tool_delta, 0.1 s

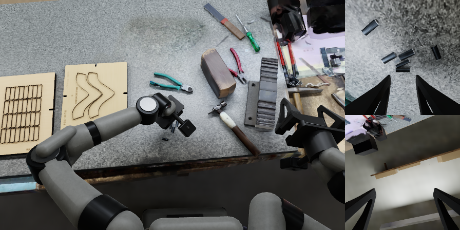R 273 640 275, -4 36 93, -96 -28 7, 89. L -33 1037 398, 0 100 1, -68 1 -73, 37. Camera 1068, -1 93 37, 100 2 0

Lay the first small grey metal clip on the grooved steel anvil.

L502500507500501500501
